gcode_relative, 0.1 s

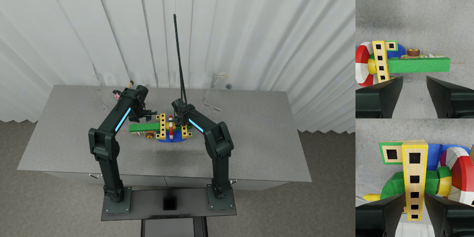R 381 -91 163, 24 -1 -97, -3 100 -2, 31. L 362 137 248, -1 -1 -100, 0 100 -1, 39. Camera -93 -45 1137, 46 -1 -89, -3 -100 -1

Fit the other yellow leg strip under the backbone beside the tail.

T1 G91 G1 X0.2 Y-0.4 Z-2.4 A0.0 B0.0 C0.0 S15.0
T2 G91 G1 X0.0 Y0.0 Z0.0 A0.0 B0.0 C0.0 S39.8
